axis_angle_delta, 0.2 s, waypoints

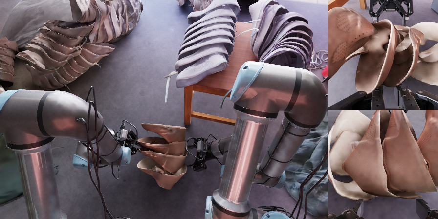R 347 -63 49, 9 66 -74, 99 -14 0, 88. L 400 162 82, -10 -68 -73, -99 14 0, 22. Camera 5 -4 1206, 47 3 -88, -6 -100 -7

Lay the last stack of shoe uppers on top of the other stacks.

right position: 0.1 1.1 -0.1; rotation: 0.16 -0.48 -0.86 0.2; gripper: 8.7
left position: -0.3 -1.4 -0.2; rotation: -0.16 0.87 -0.46 0.3; gripper: 2.2
